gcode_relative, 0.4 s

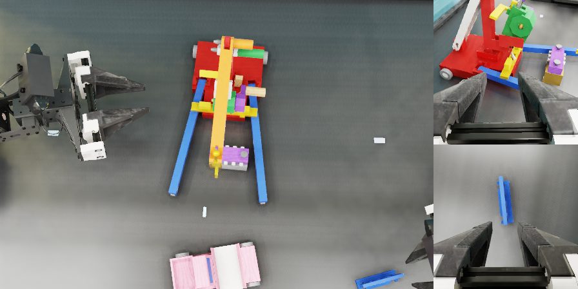R -124 -271 83, -15 47 -87, 98 18 -7, 26. L 110 120 101, 24 -96 -17, -97 -24 2, 31. Camera -149 -10 780, 27 2 -96, 3 -100 -1

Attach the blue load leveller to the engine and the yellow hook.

T1 G91 G1 X-1.6 Y-4.2 Z-1.4 A0.9 B-1.7 C3.9 S26.6
T2 G91 G1 X0.0 Y0.0 Z0.0 A0.0 B0.0 C0.0 S31.9
